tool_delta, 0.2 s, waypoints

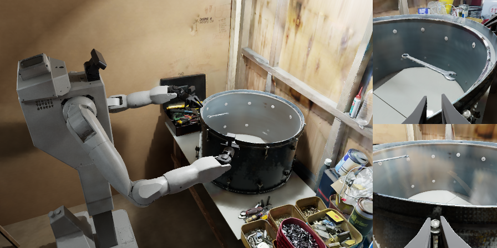R 257 1113 1439, 33 12 94, 94 1 -33, 10. L 92 1087 1792, 81 18 -56, -58 1 -82, 17. Base. Camera 1500, 0 56 83, 100 0 0

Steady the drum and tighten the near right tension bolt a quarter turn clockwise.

R498498501473500503490 L495500501500497499499
